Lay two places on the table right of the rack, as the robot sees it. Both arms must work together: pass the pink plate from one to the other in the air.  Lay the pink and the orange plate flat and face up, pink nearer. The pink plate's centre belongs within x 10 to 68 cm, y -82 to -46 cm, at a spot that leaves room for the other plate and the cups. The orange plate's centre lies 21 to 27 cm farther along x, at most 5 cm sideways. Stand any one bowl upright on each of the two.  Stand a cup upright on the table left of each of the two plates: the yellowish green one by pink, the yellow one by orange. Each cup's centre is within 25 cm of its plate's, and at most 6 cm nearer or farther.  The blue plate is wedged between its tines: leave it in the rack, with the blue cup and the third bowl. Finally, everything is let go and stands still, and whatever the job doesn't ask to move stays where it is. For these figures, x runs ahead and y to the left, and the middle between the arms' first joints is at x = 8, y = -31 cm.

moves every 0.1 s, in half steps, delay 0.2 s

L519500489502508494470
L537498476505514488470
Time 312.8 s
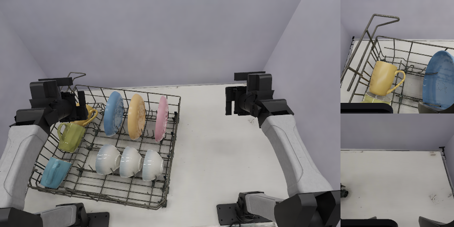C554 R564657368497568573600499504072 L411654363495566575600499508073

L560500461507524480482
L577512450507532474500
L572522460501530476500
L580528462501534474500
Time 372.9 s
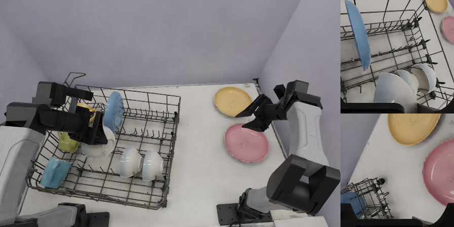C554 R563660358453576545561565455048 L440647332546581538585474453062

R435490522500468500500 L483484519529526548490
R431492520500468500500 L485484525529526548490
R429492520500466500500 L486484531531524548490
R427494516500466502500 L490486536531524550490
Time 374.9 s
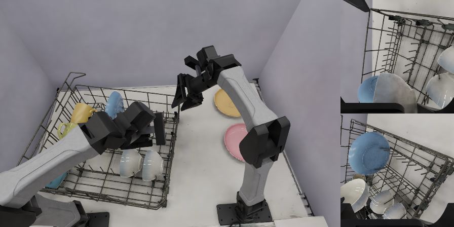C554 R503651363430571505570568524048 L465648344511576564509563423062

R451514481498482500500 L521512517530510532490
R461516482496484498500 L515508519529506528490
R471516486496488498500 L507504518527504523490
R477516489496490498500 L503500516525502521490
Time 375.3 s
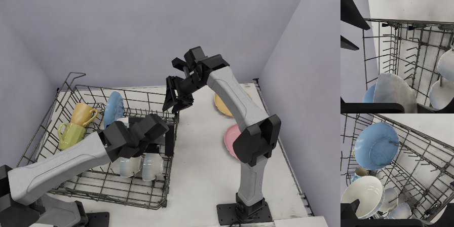C554 R495651360429570499567568531048 L470653343508572568495569428062

R483518489496492498500 L499498514523500519490
R483518489496492498500 L497498512521500519490
R480516491496492498500 L497500512521500517490
R480516491496490498500 L497504510521500519490
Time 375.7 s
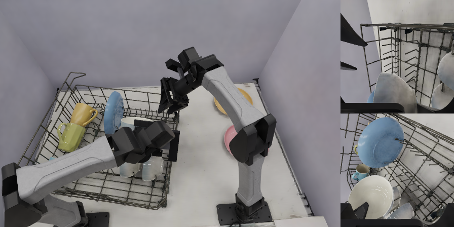C554 R492651359429570497565568534048 L473655344507570571489572431062

R482518493496492498500 L495502510519500517490
R488518493496494498500 L493498512517498515490
R494518494496496498500 L489492511517498513490
R496518496 L487490513515496513490
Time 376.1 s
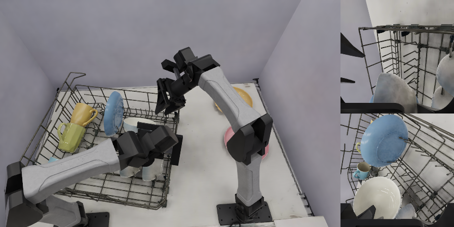C554 R490651358429570495564567537048 L474657343506568573485573433062

R496518498 L485492511515496513490
R496518498 L485492511515496511490
R496518498 L487492509513496511490
R496518498 L490490507510496507490
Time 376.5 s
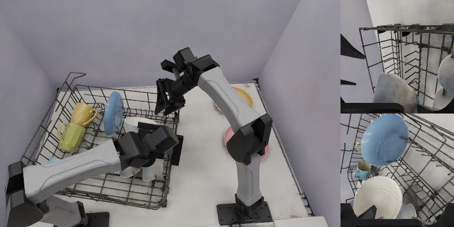C554 R490651358429570495564567537048 L474657344505567575484574435062

R498516498 L494488506508498504490
R500512498 L496492504
R502508498 L498496502
R502504500
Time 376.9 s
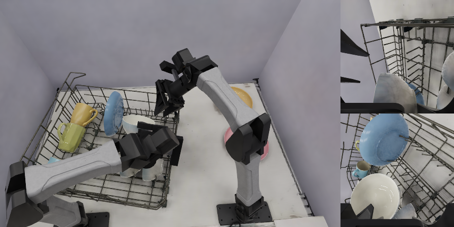C554 R489653358429571493564567537048 L473655345502563577482576438062

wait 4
R488508499
R478516499
R462528498
R454532501
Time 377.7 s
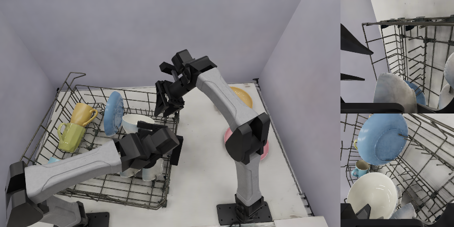C554 R489654357430571492564567537048 L473655345502563578482577438062

R462526508
R467522514506504502500
R473518517506506500500
R475516515506506500500
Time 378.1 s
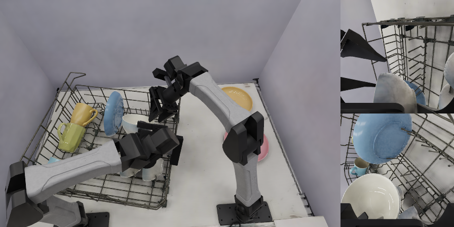C554 R483659355430571489563568537048 L473655345502563578482577438062

R481512513506506500500
R483512511506506498500
R485512511504506498500
R483512513506506498500
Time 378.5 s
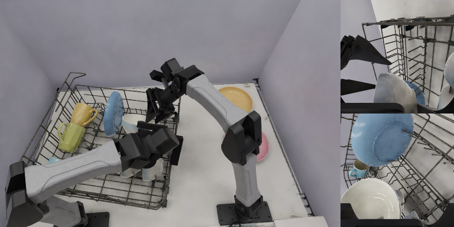C554 R480661355429570490563569537048 L473655345502563578482577438062

R481514511504506498500
R481518511504506498500
R485514511504506498500
R491510512504506498500
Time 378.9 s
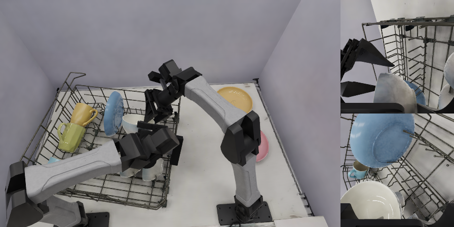C554 R478663355429570490562569538048 L473655345502563578482577438062

R495504514504506498500
R495504514504506498500
R495504512504506498500
R497504512504506498500
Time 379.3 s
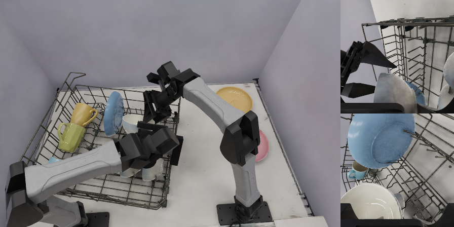C554 R478663355429570490562569538048 L473655345502563578482576438062

R497502510
R498500506
hold
hold
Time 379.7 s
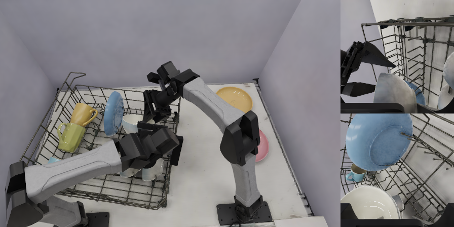C554 R477664356429571493564568537048 L473655345502563577482576438062

hold
hold
hold
R500498500500500500460
R500498500500500500460
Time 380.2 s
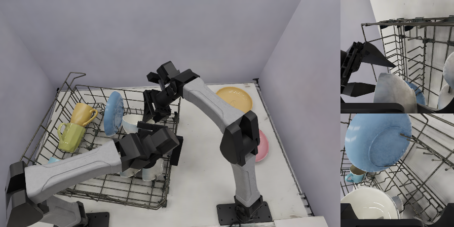C554 R477664356430571493564567537048 L473655345502563577482576438062

R500498500500500500466
R500498500500500500487
R500496500500498500495
R500496500500498502495
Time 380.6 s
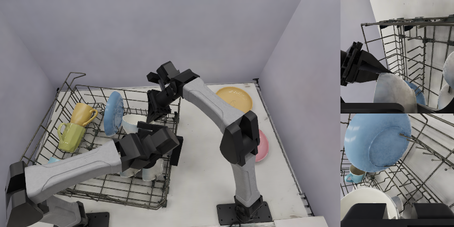C554 R477664356430571493565567537006 L473655345502563577481576438062

R500496500500498502495
R502496500
hold
R500496498
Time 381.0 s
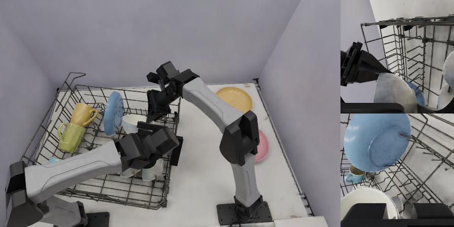C554 R477664356430571493564567537006 L473655345502563577481576438062

R498496498
R498496498
R500496498
R500496498
R498496498
R498496496
R498496498
R500496498
R500496498
R498496498
R498496498 L500500500500498498514
R498496498 L500500500500498498513
L500500500500500498513
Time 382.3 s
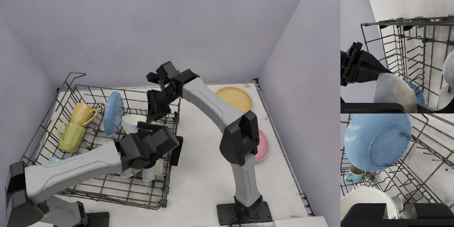C554 R477664356430571493564567537006 L473655345502563577481576438062

hold
hold
hold
L498504498
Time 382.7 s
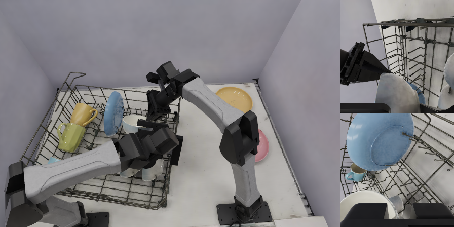C554 R477664356429570492563567539005 L473655345503563578483577439075

L498504498
L498504500
L499496488
L497486476
L494470460498498500500
L493452450500496498500
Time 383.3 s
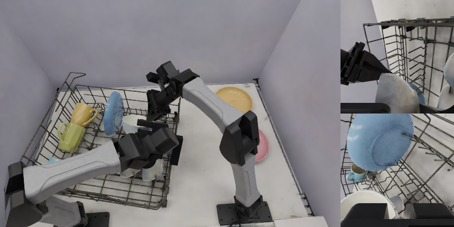C554 R477664356429570492563568538005 L473655344502563577482576438075

L476438457497484486500
L456438466493472476500
R523494519502510496496 L439450475490464469500
R544484536502518494496 L435466478486462469500
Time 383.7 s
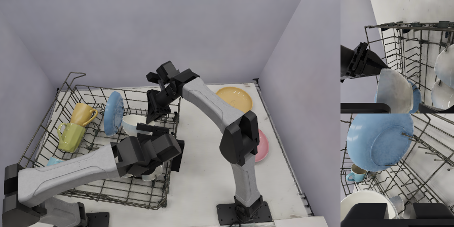C554 R477664356429570492563568537005 L473648337504564577488576436075

R565476550502526492496 L445484481484464471500
R581470558505532490496 L459496480483470473500
R587466557507532488496 L469502480483474475500
R566466534507524490496 L479502483487482481500
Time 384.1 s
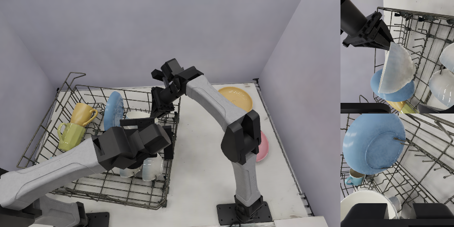C554 R483663362431572498568567530005 L464643336499567574511574434075

R565456526508522492496 L483500485487480479500
R571452526510524493496 L485502483487480477500
R582448531511528491496 L483502483487478475500
R571450526510524493496 L487502485489482479500
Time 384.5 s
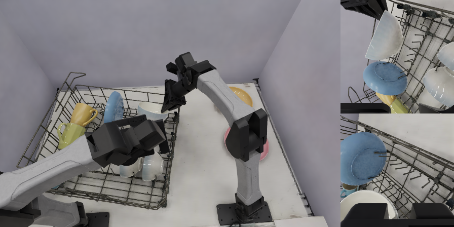C554 R493662369435576506575563521005 L460644334497571571524569432075

R575454528513526491496 L489502485489482477500
R579458522511526491496 L491504485489480477500
R589460525511530489496 L491508483487476475500
R573464518509524490496 L493504486489482479500
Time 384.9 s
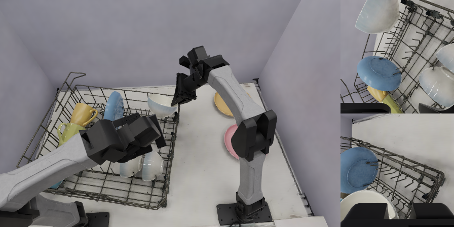C554 R504659375439578516580559512005 L458645333497574568537564432075

R577466520511526489496 L495508484489480477500
R579470520511526487496 L497508482489478475500
R589470523511530483496 L495512482487476473500
R597474527513532481496 L495518480487474473500
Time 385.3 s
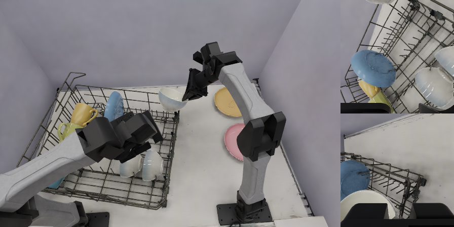C554 R515657379446581524583555502005 L456646332497576565550557435075

R602478532515534479496 L497524480485472475500
R598482531515532479496 L499528478485472475500
R594492531515532479496 L503532480483472477500
R590504535515530477496 L503534480483472477500
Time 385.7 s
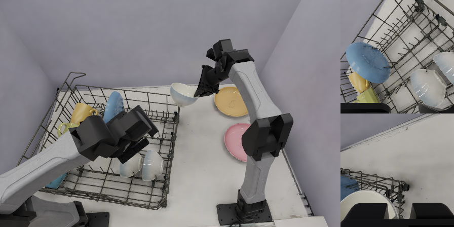C554 R528657385458584534587548489005 L455648330498579561564548440075

R590512539517530477496 L505532480485472475500
R588518543519530477496 L507532480485474475500
R590520547521530475496 L513530481487474473500
R589518551523530475496 L517530485488472471500
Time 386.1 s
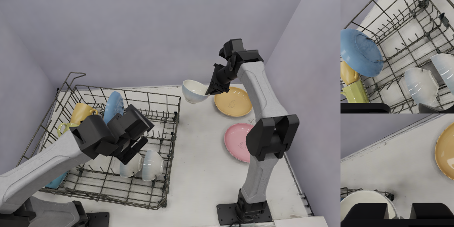C554 R541661390471587540589540478005 L454653327497583556576538447075

R568504544521522479496 L517522489489478477500
R568504544523522479496 L519522489489478477500
R572508546523524479496 L521524489491478477500
R584522547521528477496 L521530487489476475500
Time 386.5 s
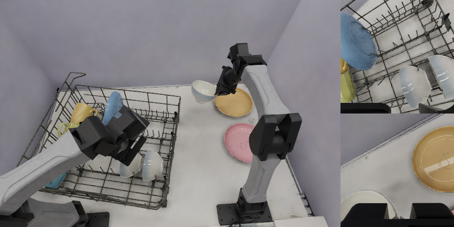C554 R551666395485587546589532469005 L455657326498586552585529455075

R574514538519524481496 L517522491491480479500
R578512538521524481496 L519520491491478477500
R580516540523524479496 L523522491491478475500
R588524541523528477496 L523528489489474475500
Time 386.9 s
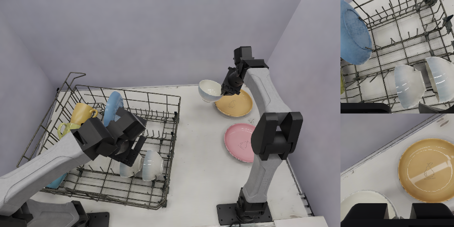C554 R560672400496586551588527460005 L456661324500587548591520464075

R574510532521524481496 L521522491491480479500
R578504532521526479496 L520518493491482479500
R584506533523526479496 L522516493493482480500
R590514531523528477496 L520518493491480479500
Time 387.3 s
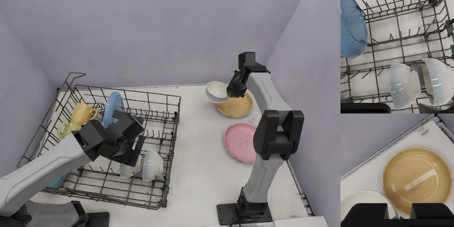C554 R570678403508584553585522452005 L458664323502589545595512473075

R581512522519526481496 L518514495493484484500
R577504520519524481496 L516512497495488486500
R567496522519522483496 L516508497495490488500
R561498517519520485496 L514508497495492488500
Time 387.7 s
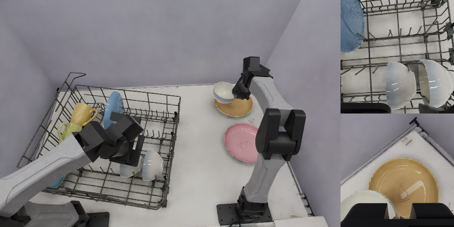C554 R580683404520581555581519444005 L459667322504590543598505480075

R557500513515518485496 L512506497497492490500
R554500509513516487496 L510506497496492492500
R542494508513512489496 L508504498496494492500
R536494508513512489496 L508502498496496494500
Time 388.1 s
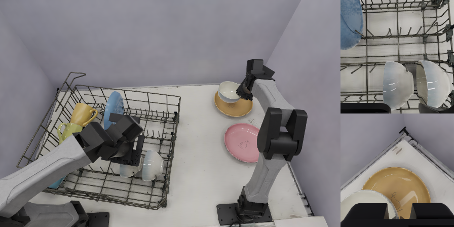C554 R586685406526578557577518439005 L460668321505590542599502484075

R534498506511512489496 L506502498498498494500
R536496504511512489496 L506502498
R538496504511512489496 L504502498
R540496504511512489496
